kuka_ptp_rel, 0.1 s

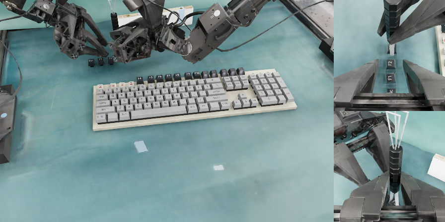R joints -2 46 -4 68 -55 -44, 168 143 98, 77 62 -14, 63 -78 0, 11. L joints 53 7 57 86 -39 -38, 170 176 54, -6 -74 -67, -100 8 1, 32. Camera -447 179 487, 65 -17 -74, -24 -97 1

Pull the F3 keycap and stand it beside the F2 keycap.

R: PTP_REL {A1 -0.03, A2 0.07, A3 -0.09, A4 -0.05, A5 0.03, A6 0.03}
R: GRIP(0.0)
L: PTP_REL {A1 0.00, A2 -0.11, A3 0.06, A4 0.06, A5 0.00, A6 -0.07}
